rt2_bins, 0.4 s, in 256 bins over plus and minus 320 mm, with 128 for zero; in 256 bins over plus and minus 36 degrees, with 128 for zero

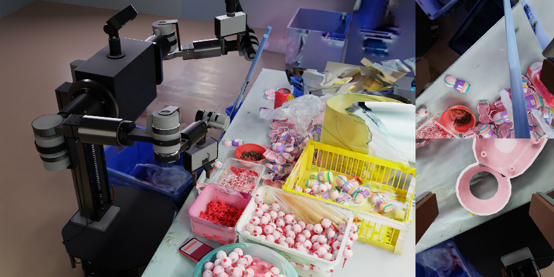R 379 -82 55, 0 0 -100, -46 -89 0, 62. L 306 495 360, 2 1 -100, 66 75 2, 74. Camera 921 -1469 1271, -29 77 -56, 94 35 0

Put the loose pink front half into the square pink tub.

0 128 128 121 128 127 130 42 128 128 128 128 128 128 0
